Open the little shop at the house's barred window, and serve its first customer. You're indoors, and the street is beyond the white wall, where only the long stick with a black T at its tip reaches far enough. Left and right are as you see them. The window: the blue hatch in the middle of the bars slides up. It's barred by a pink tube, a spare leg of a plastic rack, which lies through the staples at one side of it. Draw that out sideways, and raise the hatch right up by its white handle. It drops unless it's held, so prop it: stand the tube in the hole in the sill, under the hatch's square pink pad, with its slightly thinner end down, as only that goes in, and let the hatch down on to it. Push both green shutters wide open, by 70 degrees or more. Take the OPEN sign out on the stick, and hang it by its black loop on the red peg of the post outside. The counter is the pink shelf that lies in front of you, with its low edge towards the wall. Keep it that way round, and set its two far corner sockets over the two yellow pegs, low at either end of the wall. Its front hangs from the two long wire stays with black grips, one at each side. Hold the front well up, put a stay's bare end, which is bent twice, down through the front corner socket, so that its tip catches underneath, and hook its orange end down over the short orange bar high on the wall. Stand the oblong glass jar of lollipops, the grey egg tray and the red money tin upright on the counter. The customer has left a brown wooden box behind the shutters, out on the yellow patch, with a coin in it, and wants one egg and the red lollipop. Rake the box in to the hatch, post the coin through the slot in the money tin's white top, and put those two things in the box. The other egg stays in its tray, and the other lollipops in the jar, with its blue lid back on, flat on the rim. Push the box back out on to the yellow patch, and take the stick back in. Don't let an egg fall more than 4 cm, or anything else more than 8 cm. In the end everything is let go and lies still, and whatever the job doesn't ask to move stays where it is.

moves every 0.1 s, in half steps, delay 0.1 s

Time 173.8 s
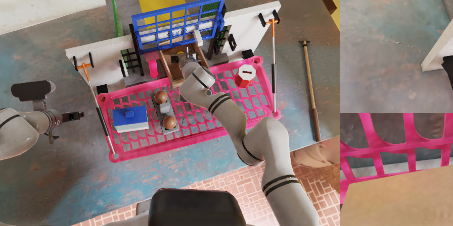C573 R510715372491573567401500487042e548646274 L421707311501593536599495509049e387620242

R500506500
R500508500
R500500500
R500500500
hold
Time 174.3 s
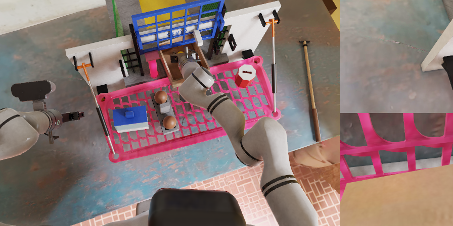C573 R510716372491573568401500486042e547645274 L421707311501593536599495509049e387620242

hold
hold
R500500496500500500460
R500500494500498500460
R506500498500498500471
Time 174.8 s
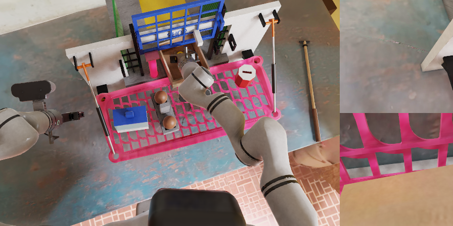C573 R509716372490574567401499486029e547645274 L421707311501593536599495509049e387620242

R510500503500500498474
R508500503500502498474
R504500500500502498474
hold
hold
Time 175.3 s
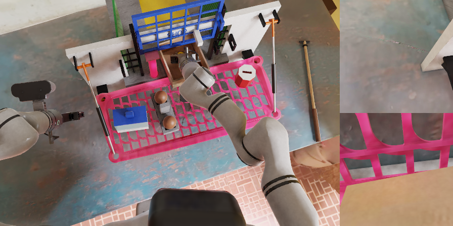C573 R510716372490574567401499486027e548646274 L421707311501593536599495509049e387620242

R504500502
R504500502
hold
hold
hold
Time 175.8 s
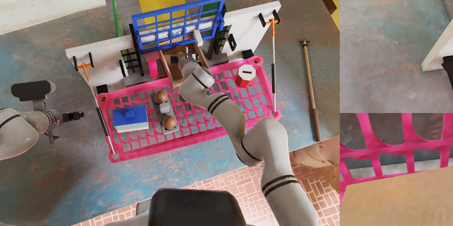C573 R510716372491574567401500487027e549646274 L421707311501593536599495509049e387620242

R502486498
R502474496
R508440473
R514418445
R525412432502494496490
R533416428503490490490e576486508
